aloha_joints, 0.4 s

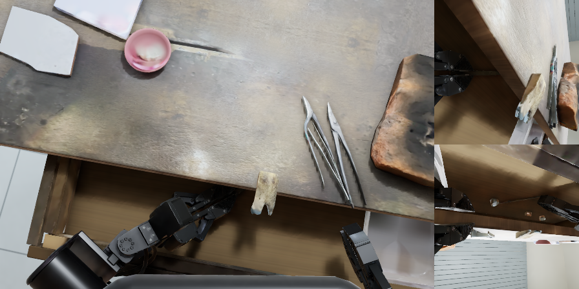R joints 61 -23 -6 -112 84 -14 -30, 195 -221 -10, 89 39 -26, 24 10 97, 20. L joints 27 23 -26 -105 -7 5 -19, 249 -5 -101, 49 -69 -53, -81 -59 1, 6. Camera 157 8 821, 20 2 -98, 10 -100 0
[0.474, 0.408, -0.460, -1.840, -0.121, 0.095, -0.340, 0.06, 1.063, -0.400, -0.105, -1.960, 1.459, -0.249, -0.515, 0.19]

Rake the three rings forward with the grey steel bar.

[0.387, 0.494, -0.530, -1.844, -0.156, 0.093, -0.506, 0.00, 1.063, -0.400, -0.105, -1.960, 1.459, -0.249, -0.515, 0.19]
